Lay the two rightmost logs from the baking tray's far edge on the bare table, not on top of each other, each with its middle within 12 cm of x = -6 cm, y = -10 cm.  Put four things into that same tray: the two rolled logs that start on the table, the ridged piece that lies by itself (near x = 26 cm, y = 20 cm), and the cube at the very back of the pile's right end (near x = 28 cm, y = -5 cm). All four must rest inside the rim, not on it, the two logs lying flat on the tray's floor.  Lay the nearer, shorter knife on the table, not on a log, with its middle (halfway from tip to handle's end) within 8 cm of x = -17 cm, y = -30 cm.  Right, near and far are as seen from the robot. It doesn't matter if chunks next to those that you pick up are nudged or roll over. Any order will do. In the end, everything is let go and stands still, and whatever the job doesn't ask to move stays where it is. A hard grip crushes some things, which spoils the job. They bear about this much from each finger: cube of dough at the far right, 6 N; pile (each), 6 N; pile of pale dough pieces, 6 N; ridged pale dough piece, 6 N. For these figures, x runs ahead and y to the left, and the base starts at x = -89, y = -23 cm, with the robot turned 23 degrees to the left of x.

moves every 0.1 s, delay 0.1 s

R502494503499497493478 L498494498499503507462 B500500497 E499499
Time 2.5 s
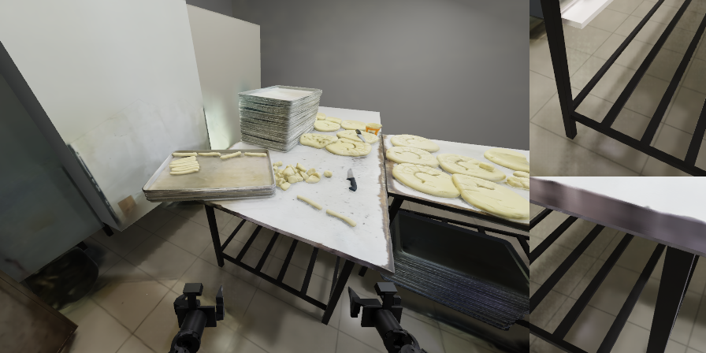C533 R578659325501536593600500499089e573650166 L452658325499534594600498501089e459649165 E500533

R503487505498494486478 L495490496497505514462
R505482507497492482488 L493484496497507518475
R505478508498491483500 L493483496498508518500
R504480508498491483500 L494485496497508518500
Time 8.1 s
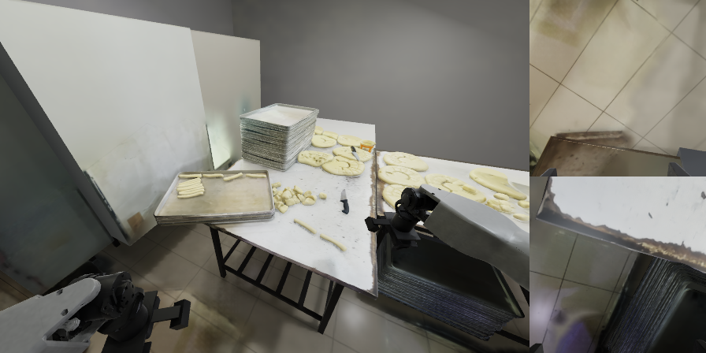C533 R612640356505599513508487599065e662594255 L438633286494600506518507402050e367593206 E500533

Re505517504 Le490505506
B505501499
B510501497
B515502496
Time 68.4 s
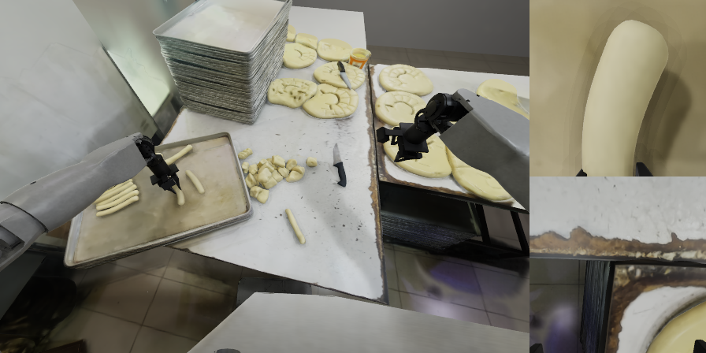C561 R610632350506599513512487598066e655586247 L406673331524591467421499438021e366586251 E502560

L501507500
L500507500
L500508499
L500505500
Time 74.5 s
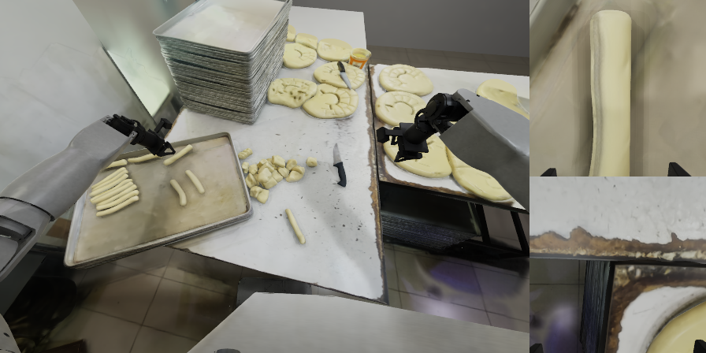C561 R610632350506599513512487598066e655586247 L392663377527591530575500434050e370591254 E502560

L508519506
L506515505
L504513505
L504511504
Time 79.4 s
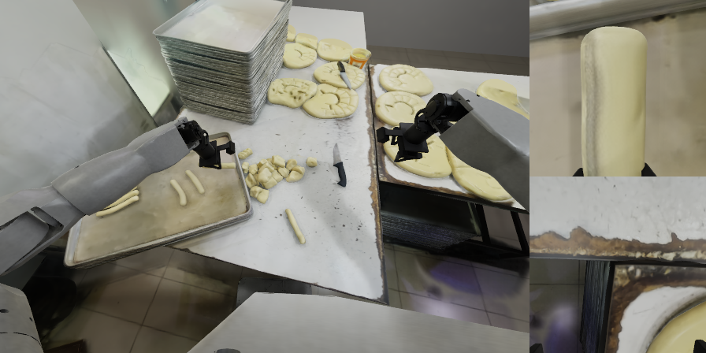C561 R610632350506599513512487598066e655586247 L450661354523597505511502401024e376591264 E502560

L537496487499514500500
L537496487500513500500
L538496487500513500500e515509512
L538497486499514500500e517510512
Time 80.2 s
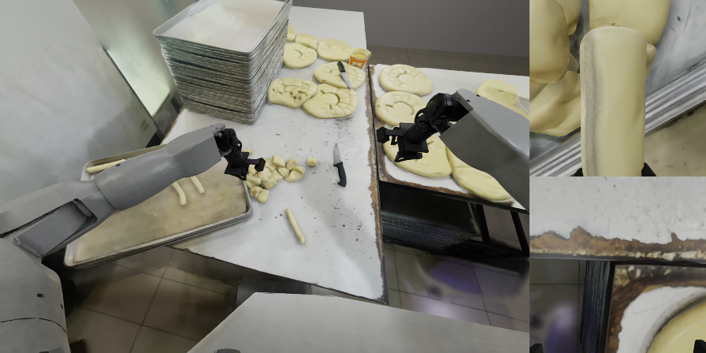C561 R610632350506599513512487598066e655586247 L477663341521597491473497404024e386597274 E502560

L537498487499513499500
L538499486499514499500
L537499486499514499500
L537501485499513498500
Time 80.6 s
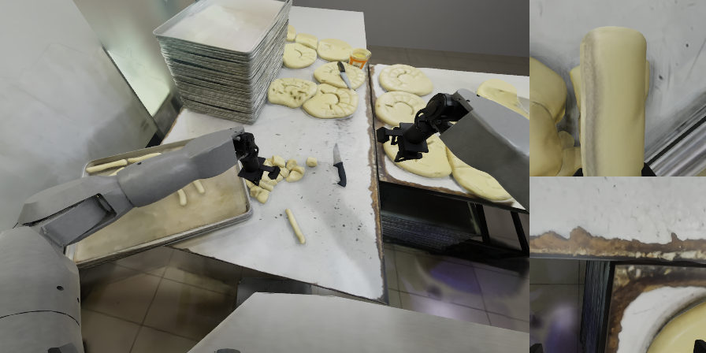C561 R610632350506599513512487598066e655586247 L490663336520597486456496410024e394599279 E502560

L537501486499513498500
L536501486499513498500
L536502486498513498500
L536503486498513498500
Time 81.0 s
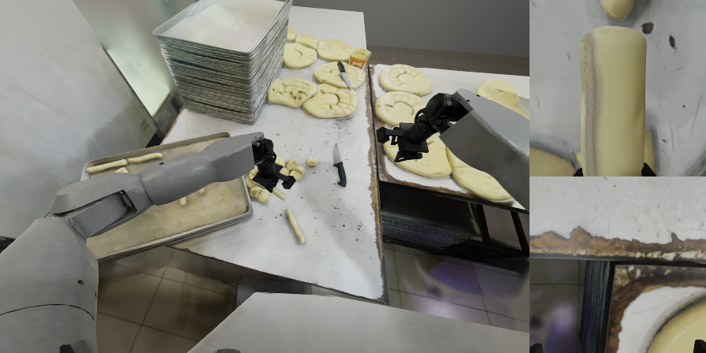C561 R610632350506599513512487598066e655586247 L504665329519596480440495420024e402602284 E502560

L536503486499513498500
L536504485498513497500
L536504485498513497500
L535505486498513497500
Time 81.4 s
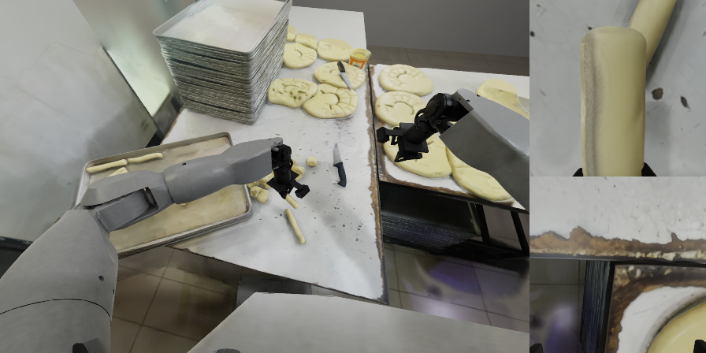C561 R610632350506599513512487598066e655586247 L517668324518595474427495432024e412605288 E502560

L523502491499508498500
L523503491499507498500
L526506488498510498500
L532508487498512497500
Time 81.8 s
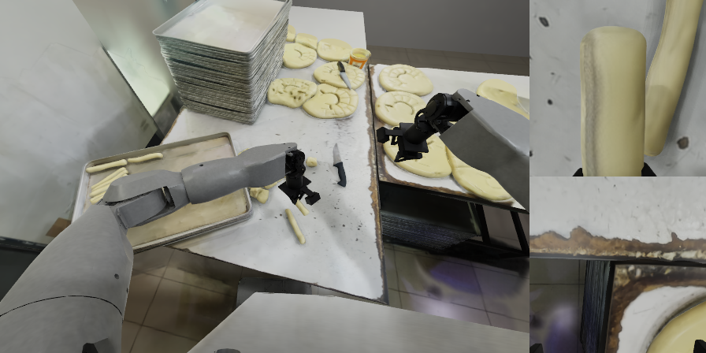C561 R610632350506599513512487598066e655586247 L527670319517594469418496442024e420608290 E502560

L536512483498512496500
L534515485498511496500e530504506
L521511492499507498500e519499506
L512514494499504499500
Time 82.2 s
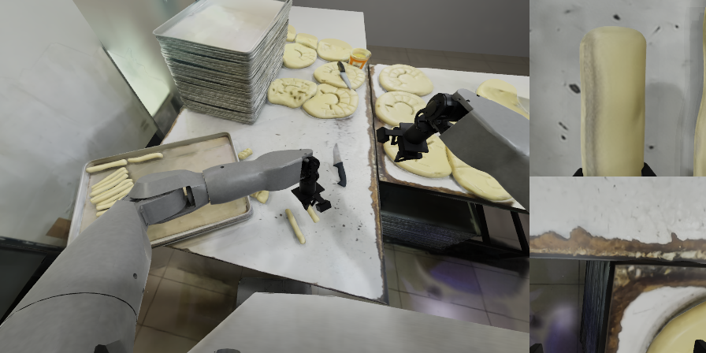C561 R610632350506599513512487598066e655586247 L539676314516592464410499456024e431610292 E502560

L510514498500503499500
L508513500500502499500
L506512498
L503513496
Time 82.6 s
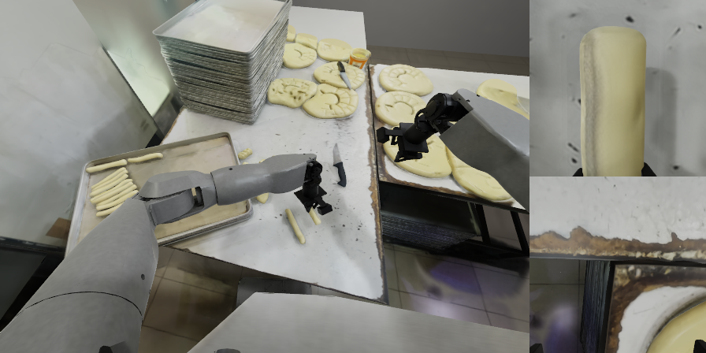C561 R610632350506599513512487598066e655586247 L542681314516592464409500459024e435611293 E502560

L502512497
L501510499
L501507500
L502506499
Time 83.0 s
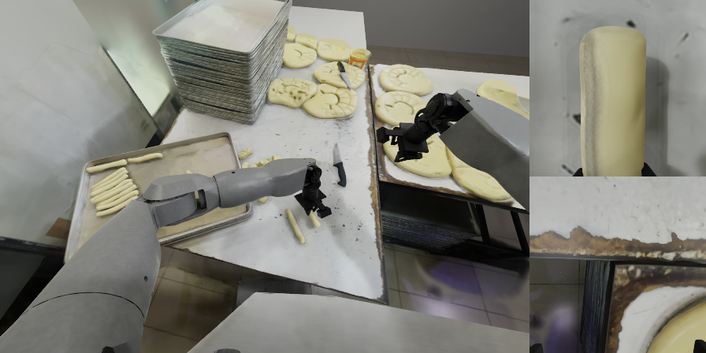C561 R610632350506599513512487598066e655586247 L542686313516592463409500459024e436613292 E502560

L501507499
L501507499
L501505499
L502502499
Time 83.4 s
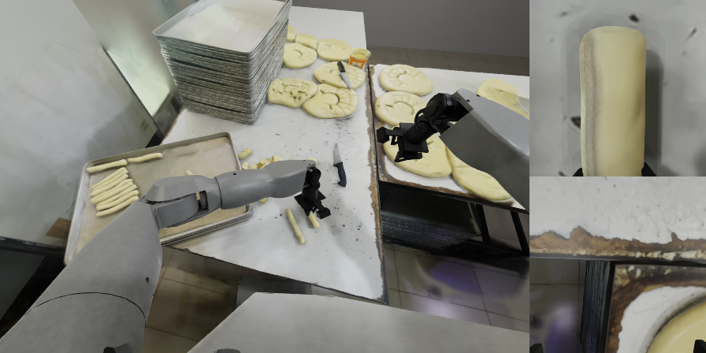C561 R610632350506599513512487598066e655586247 L542689313516592463409500459024e437614291 E502560

L502499499
hold
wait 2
L501499500500501500534
L501499500500501500534
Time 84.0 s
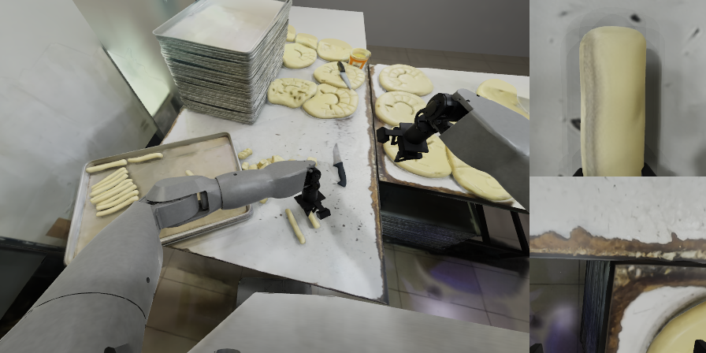C561 R610632350506599513512487598066e655586247 L543689313516592463408500460029e437614291 E502560

L500499500500500500522
hold
hold
hold
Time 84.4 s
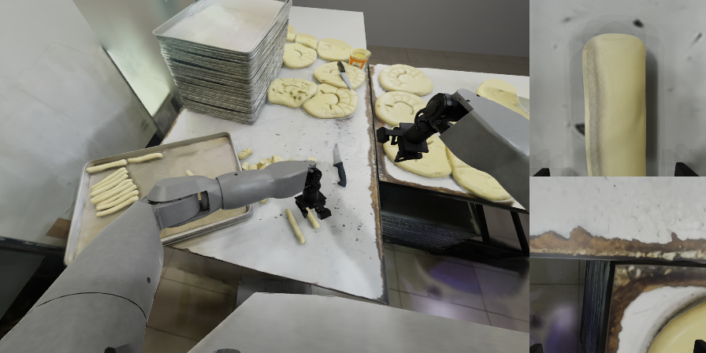C561 R610632350506599513512487598066e655586247 L543689313516592463408500460056e437614291 E502560

hold
L499485501502502498500
L498471501504504495500
L495467505505502494500
L492468513505499495500
L485473519506495497500
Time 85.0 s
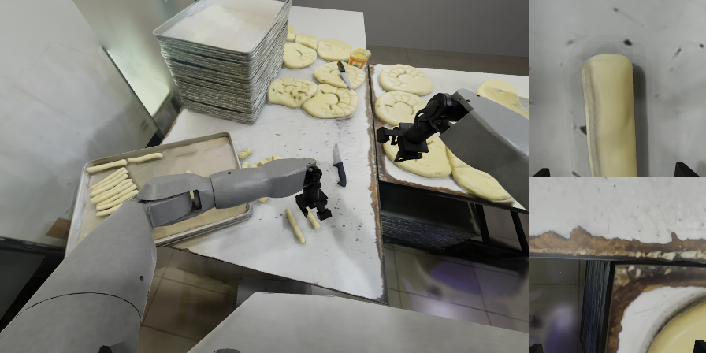C561 R610632350506599513512487598066e655586247 L543680312520592466407507464056e432612291 E502560

L480478521506493498500
L476482523506491498500
L474485527507489498500
L475488525507489499500
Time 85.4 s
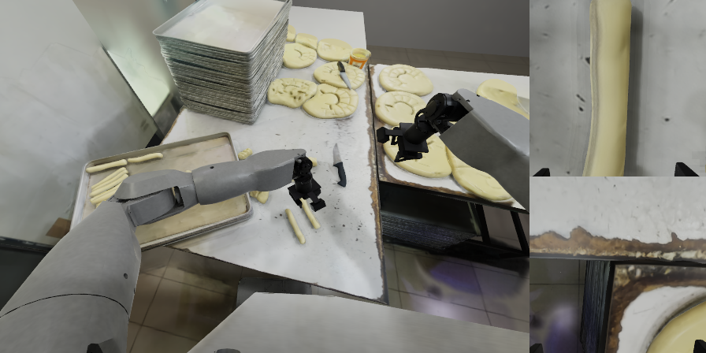C561 R610632350506599513512487598066e655586247 L536673320526594476412513455056e423608291 E502560

L474490525506488499500e476497490
L474489526505487499500e477498489
L477491522504488499500
L475495519502487501500
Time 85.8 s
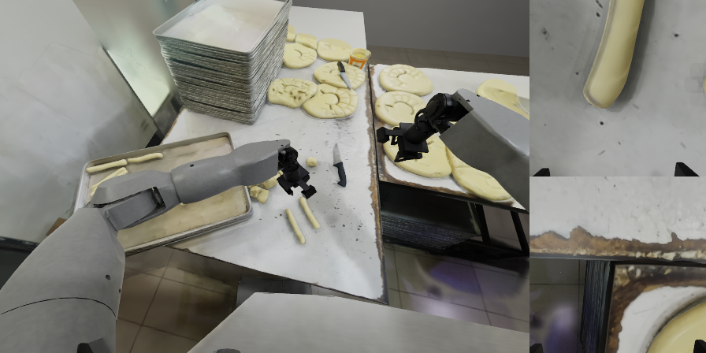C561 R610632350506599513512487598066e655586247 L526667332531595490421520442056e414606288 E502560

L474495521501484501500
L482495516500488500500
L480494518500487501500
L478494522500484501500
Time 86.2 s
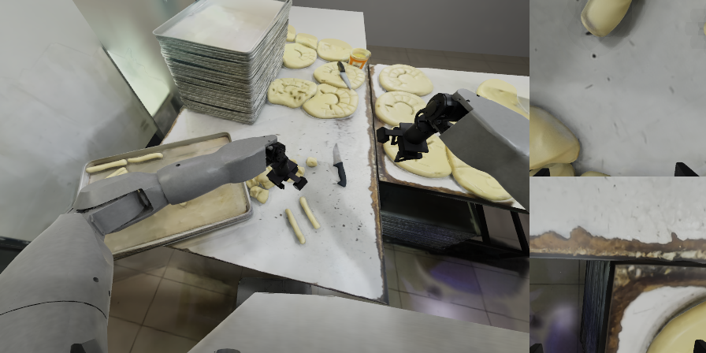C561 R610632350506599513512487598066e655586247 L517666339530595497433519429056e408605286 E502560

L485495516500489500500
L482497516499488501500
L478498520498484501500
L475499523497481501500
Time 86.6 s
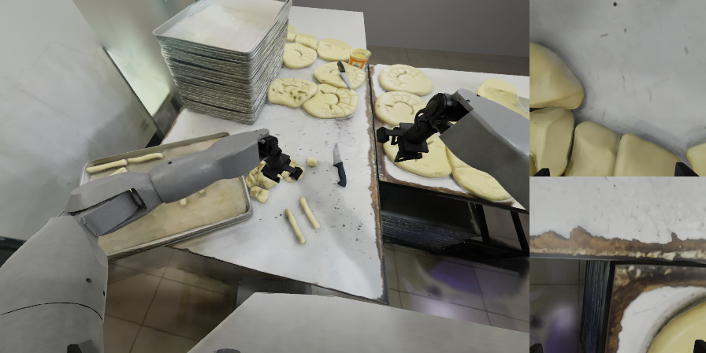C561 R610632350506599513512487598066e655586247 L511664346530595502447518417056e405604284 E502560

L473498525497480501500
L474499524498480501500
L476500522498481501500
L476501521497481501500e499506493
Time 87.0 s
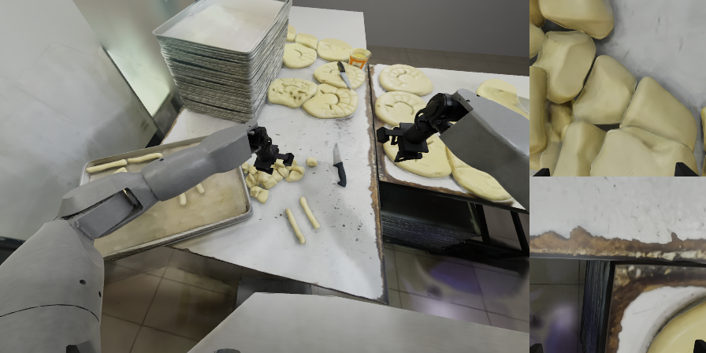C561 R610632350506599513512487598066e655586247 L502663355528596507471515406056e403604283 E502560

L476501522497481500500e501507494
L477502521497481500500
L477503520497481500500
L477502521497481499500
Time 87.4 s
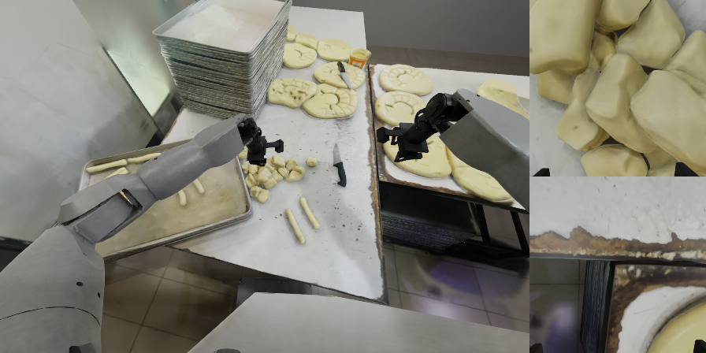C561 R610632350506599513512487598066e655586247 L492663365525596511498512401056e403606281 E502560

L477500522498481498500
L478500522498481498500
L479502520497481498500
L479503520497481498500
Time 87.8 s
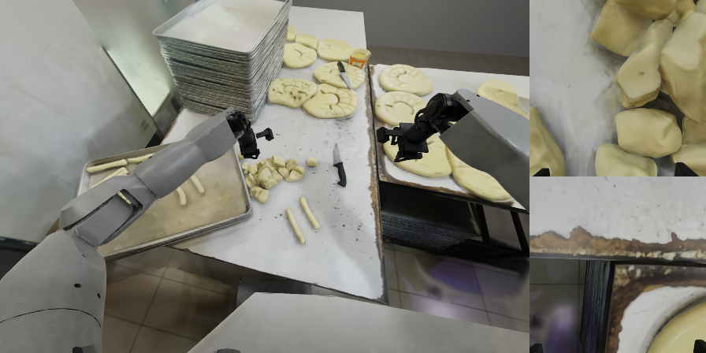C561 R610632350506599513512487598066e655586247 L482662374523596516525510404056e404608280 E502560

L479503521497481498500
L479504521497481498500
L481507519497482498500e571561476
L491514507496486497500e566554477
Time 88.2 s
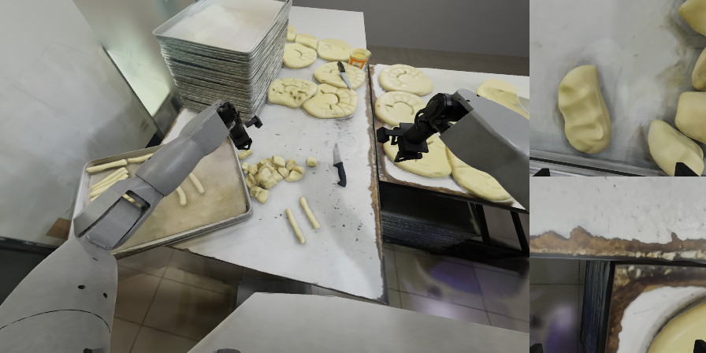C561 R610632350506599513512487598066e655586247 L472659385521596521547509412056e410614279 E502560

L492524502494485496500e565546479
L488528503494485497500e558535484
L492524502495488497500e545523489
L499520500496492497500e532513494
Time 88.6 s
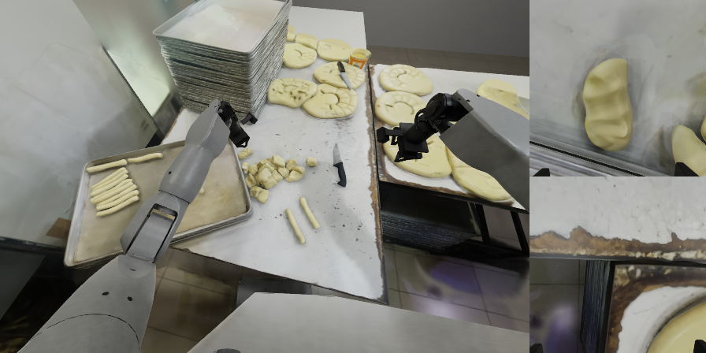C561 R610632350506599513512487598066e655586247 L468664388519596521560505421056e427626274 E502560

L505515499497497498500
L504510500498498499500
L500506502
L499505502500498499500e519504498
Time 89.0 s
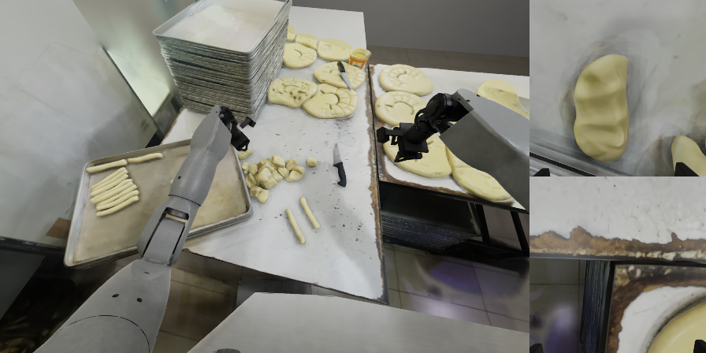C561 R610632350506599513512487598066e655586247 L468670388521596519565501424056e435630273 E502560

L498505502e522505498
L504508501499498499500
L507510497
L503505498
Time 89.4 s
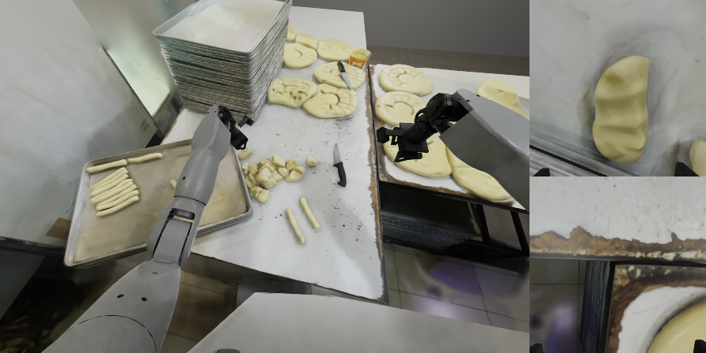C561 R610632350506599513512487598066e655586247 L467671390520596520567501426056e440631273 E502560

Le508501499
Le507501499
L502500499
L504500498
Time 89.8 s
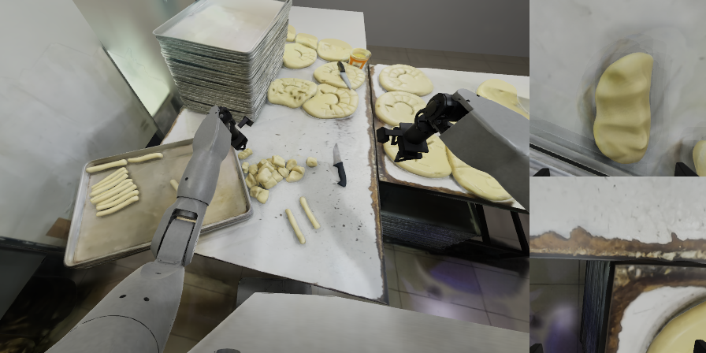C561 R610632350506599513512487598066e655586247 L466671390520596520568501427056e442631273 E502560

hold
hold
hold
hold
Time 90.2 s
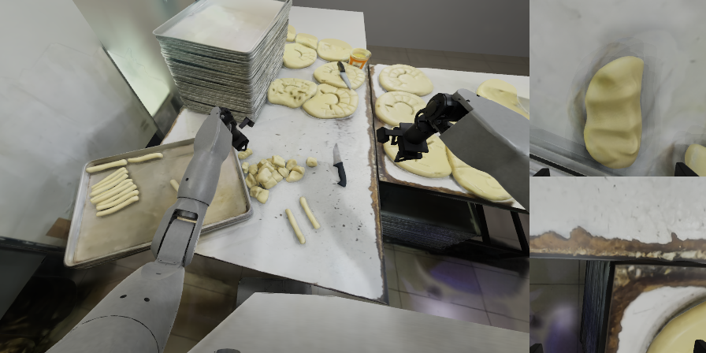C561 R610632350506599513512487598066e655586247 L467672390520596519568501426056e443631273 E502560

hold
hold
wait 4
L504513504500501500500
L509524507500503500500
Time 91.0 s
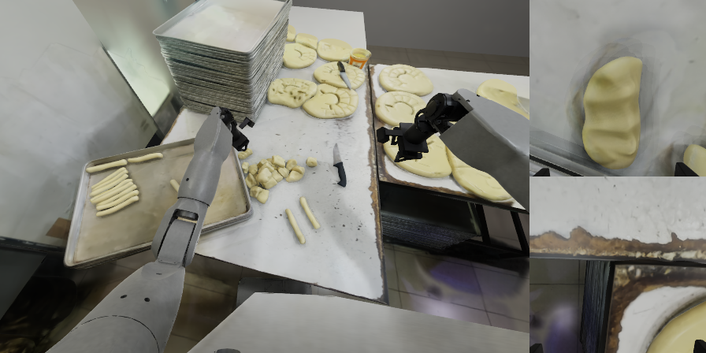C561 R610632350506599513512487598066e655586247 L467672390520596519567501426056e444631273 E502560

L512528507
L511517504e524498504
L508511504e523498503
L506511504
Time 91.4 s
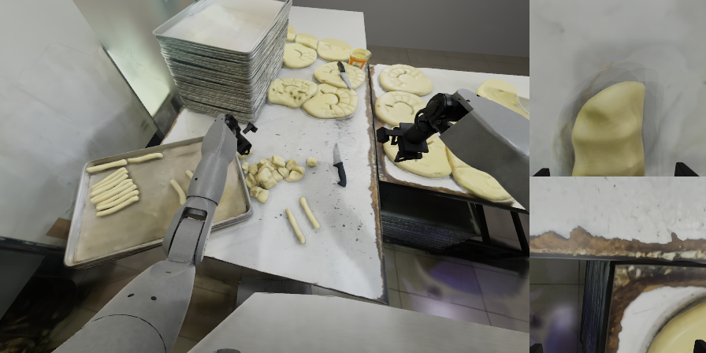C561 R610632350506599513512487598066e655586247 L470682392521596519566500425056e450631274 E502560

L507513502
L504510502500501500500
L502508502
L500507502e513497503
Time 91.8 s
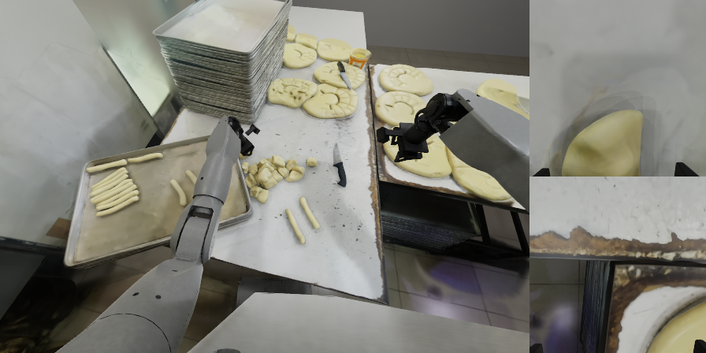C561 R610632350506599513512487598066e655586247 L472685393521596519565501424056e455631275 E502560

L500508502e515497503
L501510501
L502511499
L500507498
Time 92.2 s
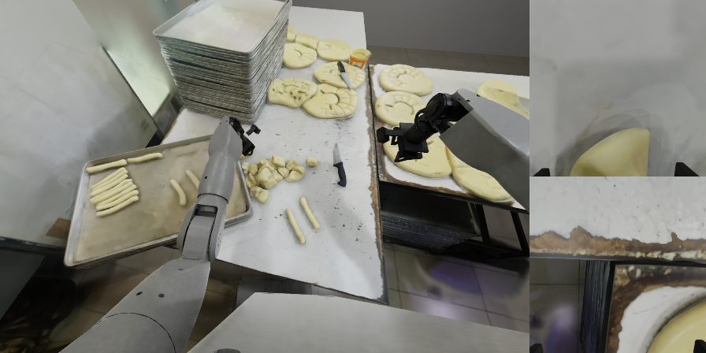C561 R610632350506599513512487598066e655586247 L473688395522596519565501424056e459630276 E502560

L499502500
L498499501
L498498501
L498498501
L498499501
hold
L499498501
L499498501
hold
L499499501500500500484
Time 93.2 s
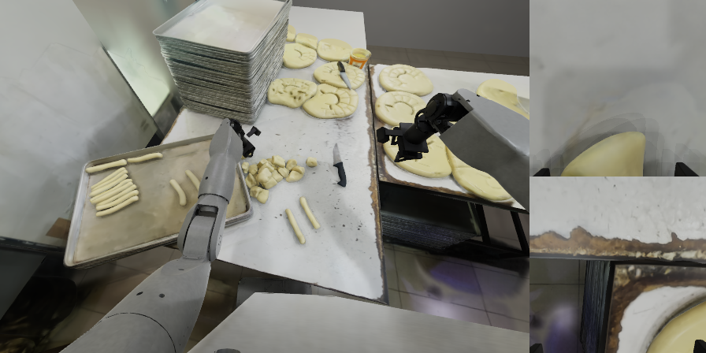C561 R610632350506599513512487598066e655586247 L473689394521596518565500424056e459630276 E502560

L499499500500500500484
L500500499499500500491
hold
hold
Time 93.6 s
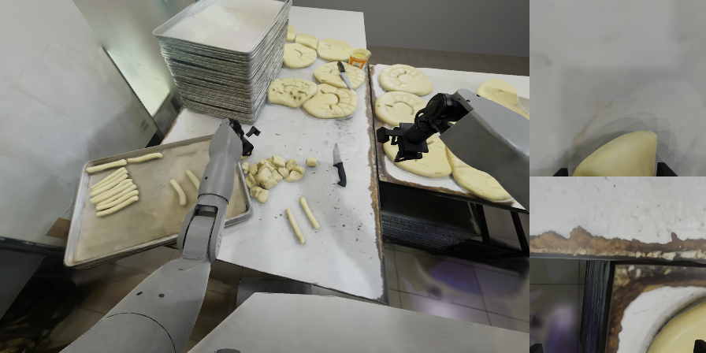C561 R610632350506599513512487598066e655586247 L473689394521596519565501424040e459630276 E502560

hold
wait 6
L501482500
L503466501
L502449505
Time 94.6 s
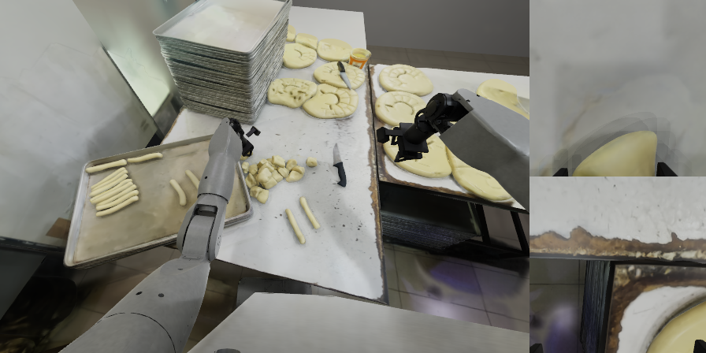C561 R610632350506599513512487598066e655586247 L473687393522596516565498424040e458630276 E502560

L501440507503500501500
L499439508503500501500e497494507
L498443509503499501500e500492509
L501466507
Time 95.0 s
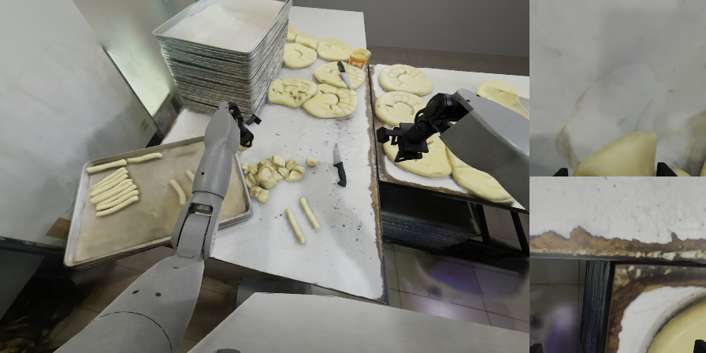C561 R610632350506599513512487598066e655586247 L473668393520597516565499424040e455629277 E502560

L504485504
L502496501
hold
hold
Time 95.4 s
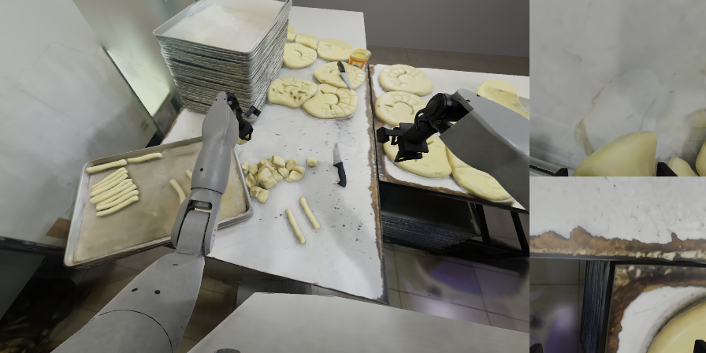C561 R610632350506599513512487598066e655586247 L474661395521596518565500424040e455628279 E502560

L500498501
L488497493501504500500
L475497485500507500500
L474500485500505500500
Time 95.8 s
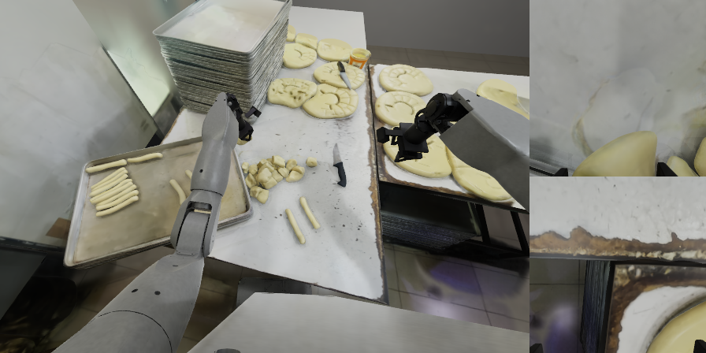C561 R610632350506599513512487598066e655586247 L474660393522596517562500421040e454629278 E502560

L467502486500504502500
L468501482500506501500
L467498480500508500500e476507484
L475500487500505501500
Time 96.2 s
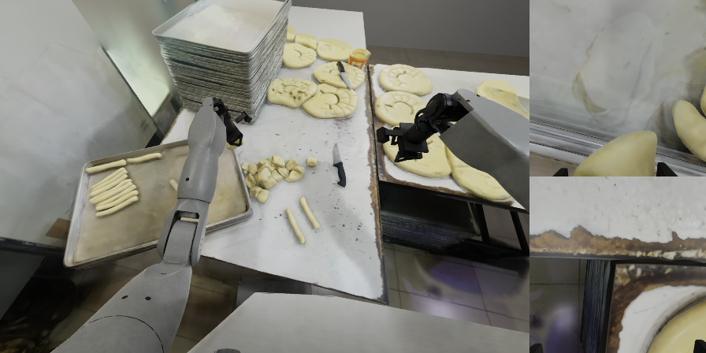C561 R610632350506599513512487598066e655586247 L463661386523596515555500416040e445632273 E502560

L474501487500504501500
L472501483500506500500
L473500482500507499500
L469506483500506501500e463500484
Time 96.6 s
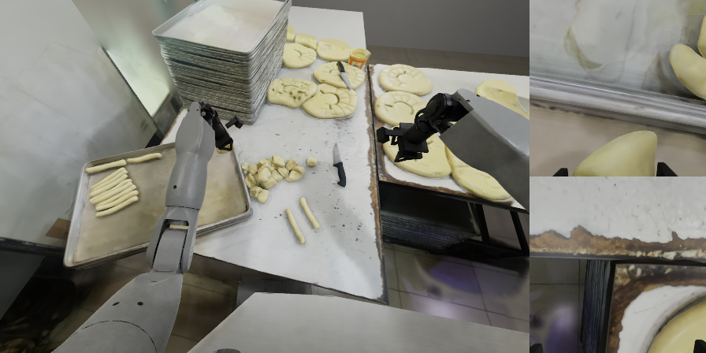C561 R610632350506599513512487598066e655586247 L454661380525596513548500412040e438634268 E502560

L469510483500506501500e459498483
L471514485500505501500
L476517489500503501500
L486514493e481498491
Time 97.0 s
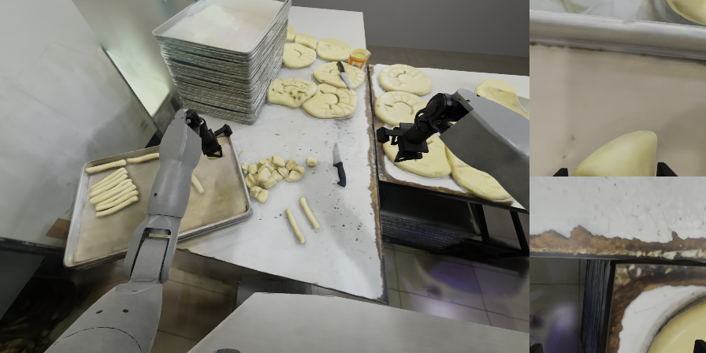C561 R610632350506599513512487598066e655586247 L443665374525596512541500409040e427634262 E502560

L497514495e482496494
L494513497
L491509501
L496508500
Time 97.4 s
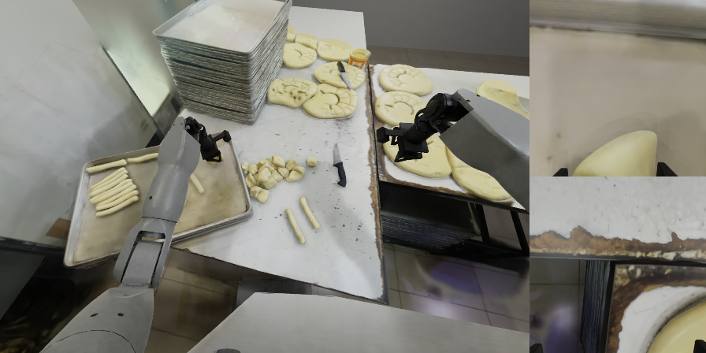C561 R610632350506599513512487598066e655586247 L442671373526596511540500408040e423634260 E502560

L498507499e488495499
L498507499e486494499
L494507499
L491505501
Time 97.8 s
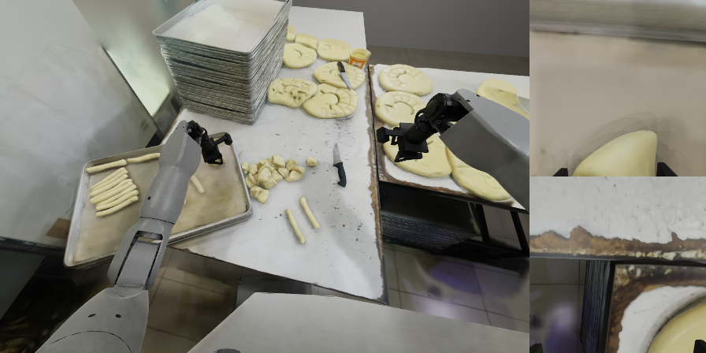C561 R610632350506599513512487598066e655586247 L443675372526596510539499408040e420633259 E502560

L496502501
Le492496500
L498499501e492495501
L495499500
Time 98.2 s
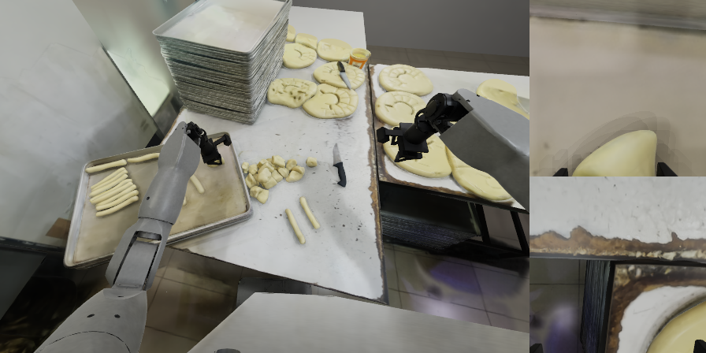C561 R610632350506599513512487598066e655586247 L442676372526596511540500408040e419633259 E502560

L496499501
L498499501
hold
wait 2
R491505505499493499500 L499499500500501501517
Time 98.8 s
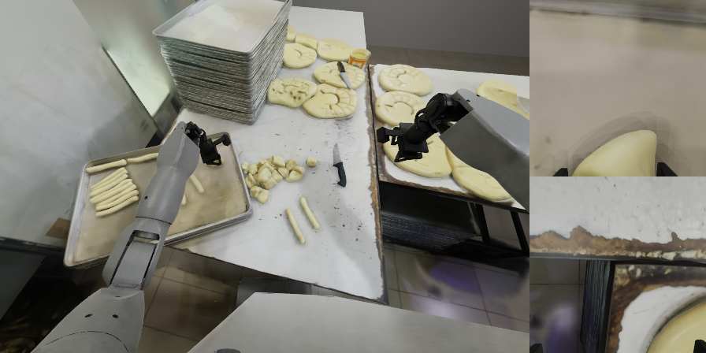C561 R610632350506599513512487598066e654587247 L442676372526596511540499408040e418632259 E502560

R483511510499486499500 L499499500500501500517
R475514514498483499500 L500484500500500500511
R473514515498482499500 L500470500
R474512517498481499500e487500524 L494463500e473484503
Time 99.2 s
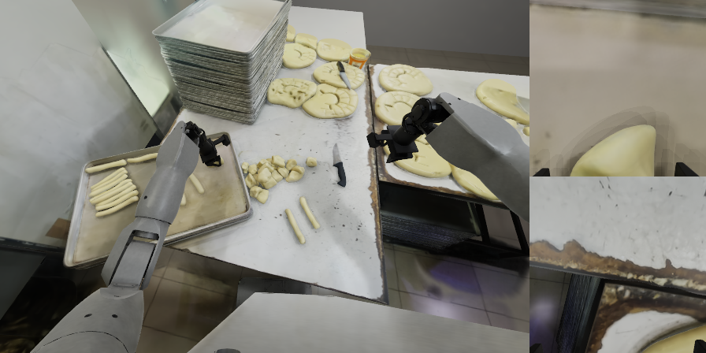C561 R604637353505599511493489599066e651590251 L441675372526596510540499408056e417632259 E502560

R474511516498482499500e488498524 L488464501e468481503
R478507517499483499500 L475468497
R480503519500485500500 L467471497
R483505513500488500500 L475479495
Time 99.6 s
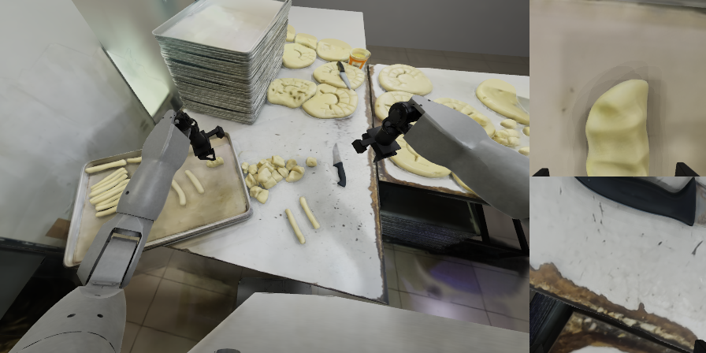C561 R595643358504600508469493595066e646591259 L436662371525596511540500408056e407626260 E502560

R485508510499489499500 L476483494e470482494
R485508510499489499500e492495515 L472484492e465478492
R485507511499489499500e492494516 L463482491
R489499510501493500500 L469485496
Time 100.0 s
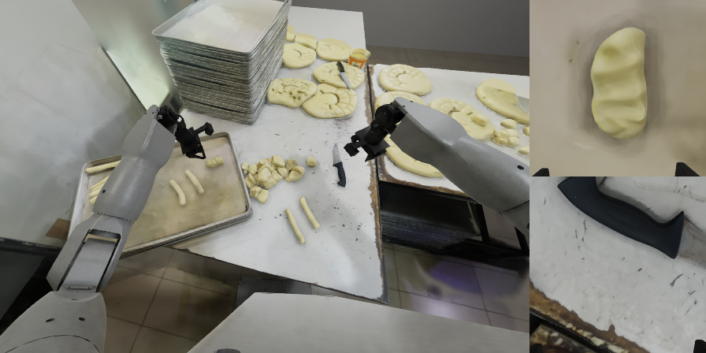C561 R589649361504600507453496588066e642592264 L427656368526596510539498408056e397621258 E502560

R489498512501493501500 L475488495
R487505510499489500500 L477488492e473479491
R485508511499488499500 L470488489e466474489
R487505507500492500500e494495511 L470488493e472476491
